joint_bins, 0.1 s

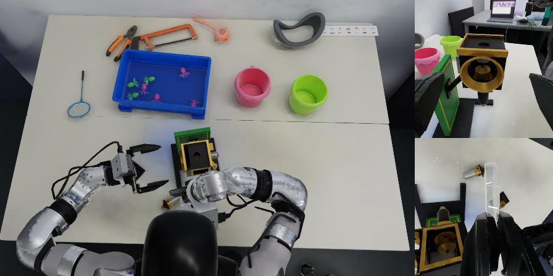R joints -83 -41 46 -28 -2 -20 91, 185 14 233, 4 35 -94, -32 89 32, 9. L joints -41 81 -56 -10 -71 -27 -42, 264 82 234, 27 -96 -6, -96 -27 -2, 82. Camera 24 -32 1079, 35 0 -94, 2 -100 1

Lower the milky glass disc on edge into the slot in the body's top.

98 128 147 144 141 124 128 0 128 128 128 128 128 128 128 254
